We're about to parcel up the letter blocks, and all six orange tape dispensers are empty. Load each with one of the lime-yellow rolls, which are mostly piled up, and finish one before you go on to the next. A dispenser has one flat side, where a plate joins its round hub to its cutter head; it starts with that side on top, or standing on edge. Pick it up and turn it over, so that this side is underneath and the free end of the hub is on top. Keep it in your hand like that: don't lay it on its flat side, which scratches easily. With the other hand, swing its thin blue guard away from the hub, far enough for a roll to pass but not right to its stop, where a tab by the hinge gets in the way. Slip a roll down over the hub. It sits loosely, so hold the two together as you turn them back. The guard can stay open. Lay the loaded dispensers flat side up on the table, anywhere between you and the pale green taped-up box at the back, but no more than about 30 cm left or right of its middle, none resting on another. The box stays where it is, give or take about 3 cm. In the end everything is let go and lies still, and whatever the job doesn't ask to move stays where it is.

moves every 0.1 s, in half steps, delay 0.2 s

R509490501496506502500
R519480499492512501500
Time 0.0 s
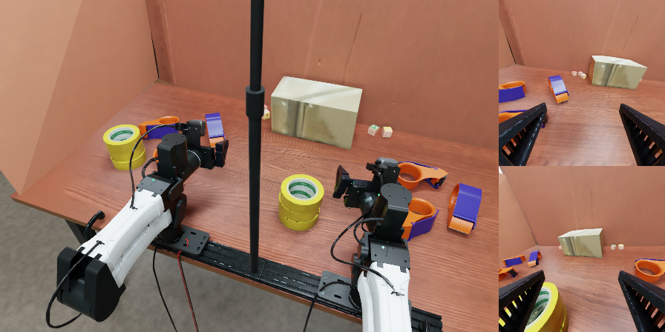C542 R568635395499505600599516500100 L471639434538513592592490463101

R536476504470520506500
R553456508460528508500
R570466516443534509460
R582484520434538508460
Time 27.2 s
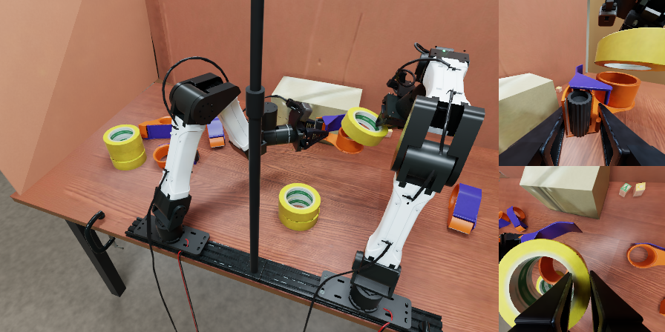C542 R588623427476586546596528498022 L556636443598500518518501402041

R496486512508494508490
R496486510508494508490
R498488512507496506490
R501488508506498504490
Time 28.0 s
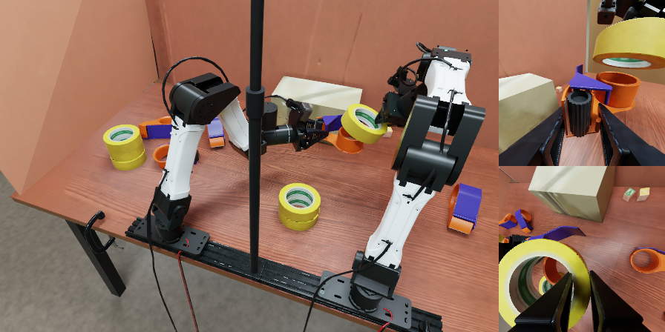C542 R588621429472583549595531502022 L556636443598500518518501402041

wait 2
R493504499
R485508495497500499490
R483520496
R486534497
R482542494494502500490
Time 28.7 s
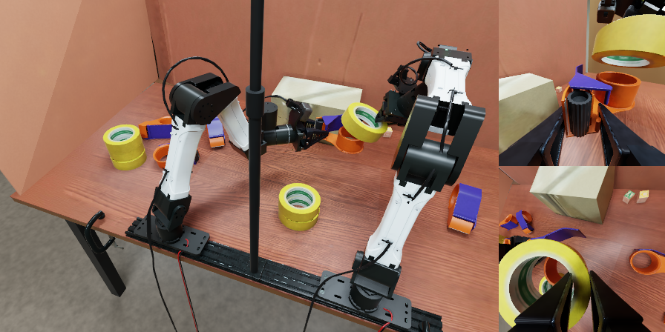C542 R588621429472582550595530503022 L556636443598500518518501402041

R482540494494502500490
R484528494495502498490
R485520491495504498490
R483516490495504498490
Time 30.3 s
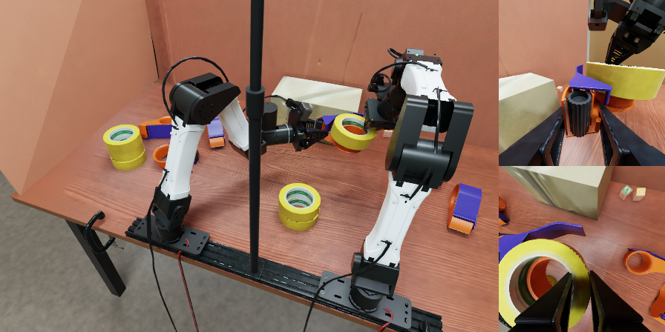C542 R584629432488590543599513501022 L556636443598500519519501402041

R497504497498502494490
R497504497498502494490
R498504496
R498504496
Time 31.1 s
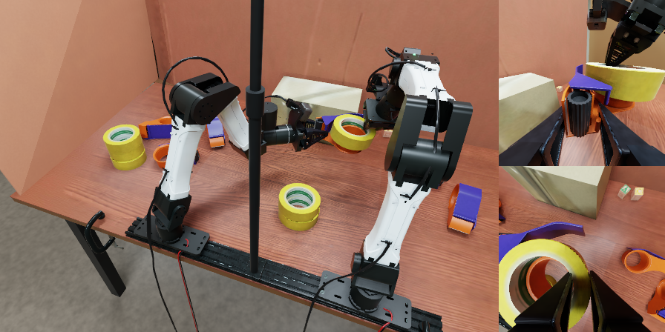C542 R584629432490590542599510501022 L556637443598501519519502402041

R498504496
R498504496
R498504496498502501515
R498504496498500501515
R498504496498500501513
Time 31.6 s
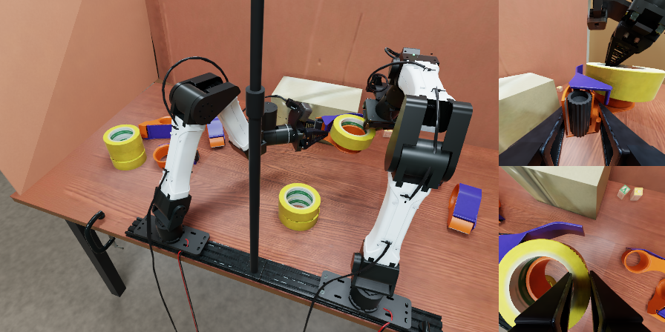C542 R583629432491590542599510500023 L556637443598501519519502402041

R501502497
hold
hold
R503492501
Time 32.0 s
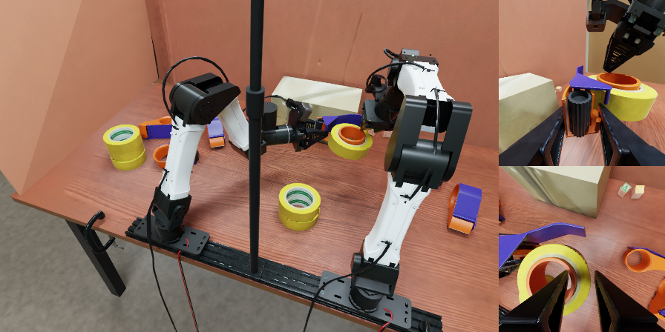C542 R583630432490591541599511500035 L556636443598500518518501402041

R503486503502500499500
R503462503506500498500 L500498506
R504440500509502496500 L501496508497498499490
R494440500516506496500 L507490517483494505490
R484454498519510494500 L514482529469490509490
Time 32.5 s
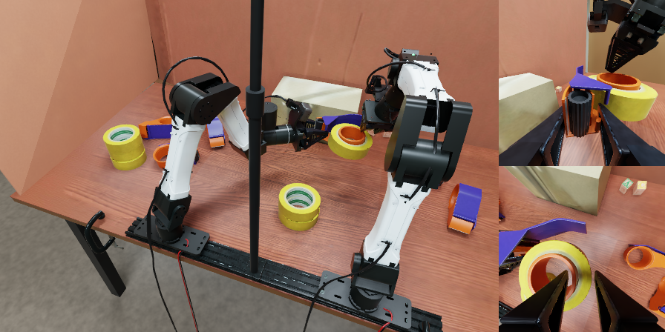C542 R583628430490591540599511500035 L556636443598500518518501402041

R467464505538516493500 L508464544452480514490
R458482509552520494500 L501430554443472515490
R460490514559526501518 L479408563434462514490
R470492517562530509518 L458400570430452514490
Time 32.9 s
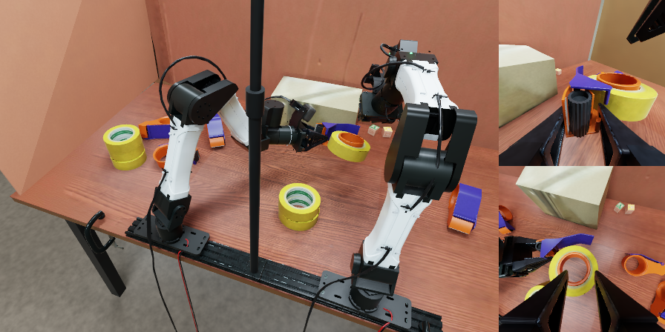C542 R577621434495579561600508499035 L556644447594526522528475407041

R480498509561532516509 L429400564427444513490
R482504494559530523500 L412400559427436513490
R479518476555524527500 L405386527429440512490
R474532463553518528500 L408372497434444508490
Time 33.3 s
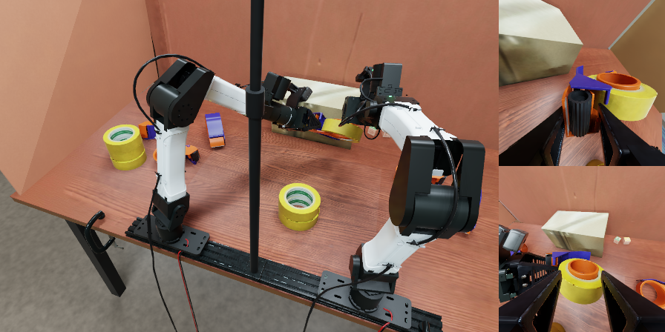C542 R569617438499545590599515494053 L546638453578556527559448438041

R463540453546510526500 L422362459446456505490
R456542447541502524500 L434364435453468502490
R462528466529500518500 L455390434470482500490
R470516486519498514500 L472420444480492498490
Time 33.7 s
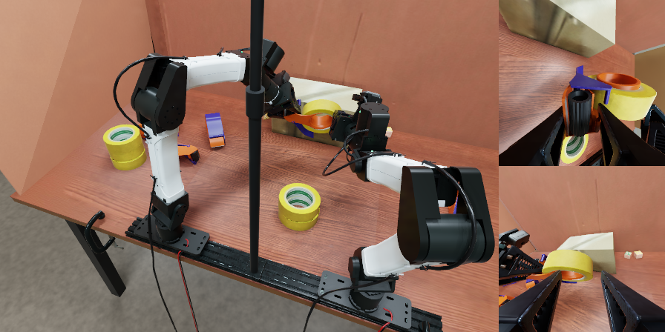C542 R561619431496510599596528501053 L529624447561577520579442480041

R489510505508502508500 L488452466490498496490
R500522511498504505500 L499470477496502495490
R506524510494506502500 L504474483500506494490
R508518508496506502500 L503474486501506493490
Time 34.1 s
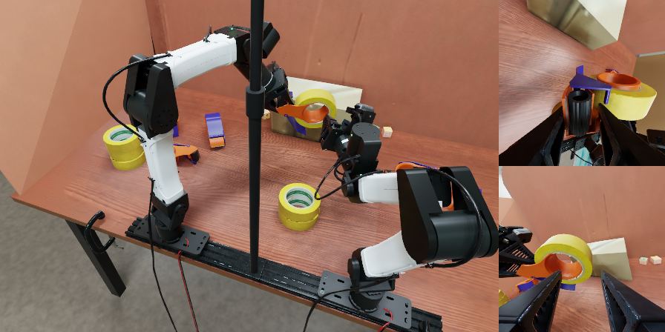C542 R556619429492499600594533508053 L525617442558579517581442490041

R509516505496506502500 L503474486501506493490
R508514503496506502500 L503474486501506493490
R508516503496506502500 L504474488501506493490
R508516503496506500500 L504478490502506495490
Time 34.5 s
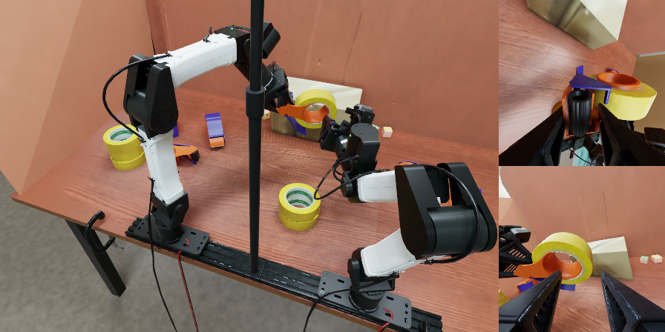C542 R556619429492499600594533508053 L525616441559579517581442490041

R508514503 L503486492503504497490
R505508502 L500498496
R503504501
L498506501
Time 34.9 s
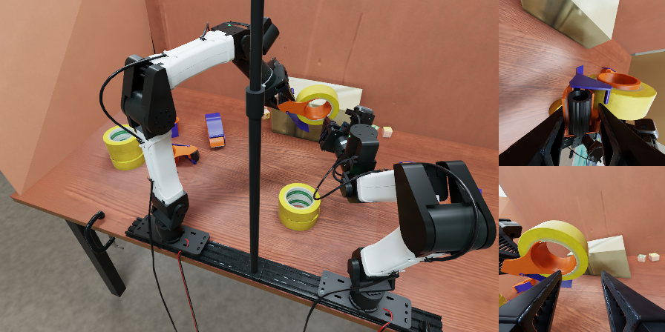C542 R557621430494500600594534505053 L526613440561577516579440488041

L499506503
L498506501
L499506503
L498506501
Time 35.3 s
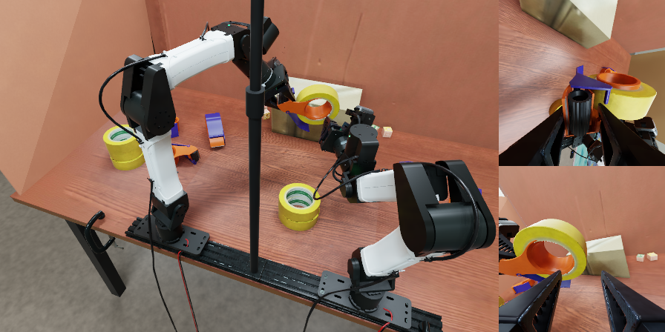C542 R557621430495501600594534504053 L526613440562577516579440487041

L498506501
L498506501
L498506501
R501486508504502500500 L498506501
R502472514506504500500 L498506501
R497464529508504499500 L498506501
R492448542511504500500 L498506501
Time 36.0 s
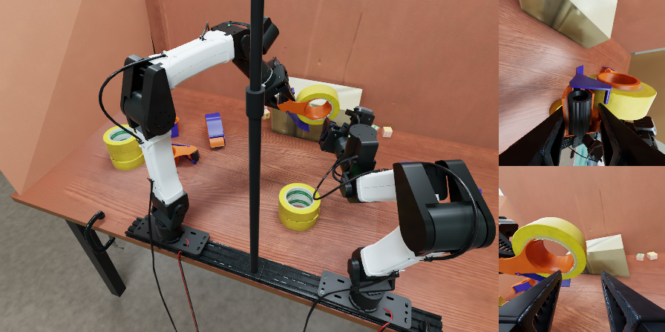C542 R557622430496502600594534503053 L526613440562577516579440487041

R489452557511502500500 L498506501
R491458560511502500500 L500506500
R494470552506500500500 L500506500
R495474541506500500500 L498506501
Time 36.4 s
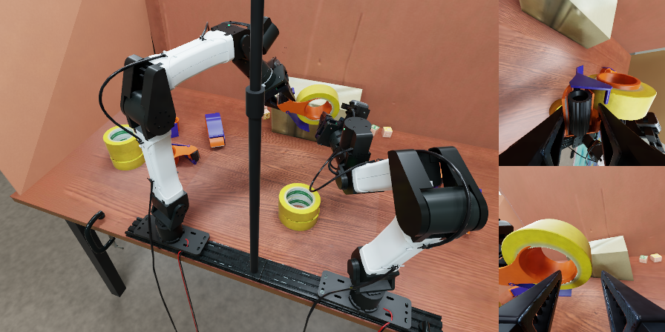C542 R555620437496502600594534503053 L526613440561577516579440487041

R502470525509500501460 L500506500
R508472518509502501460 L500504500
R508482510506504500467
R502492506503502492468
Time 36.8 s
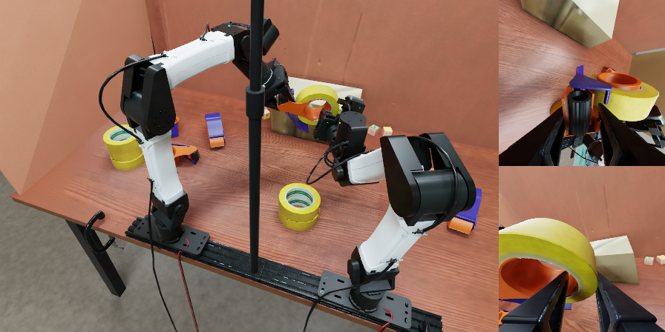C542 R554620441496502600593537503033 L526613440561578517579440487041

R502492506502502490468
R505492507502502490490
R505490507502502490490 L502500499497500499518
R505492507502502490490 L502500499498500501518
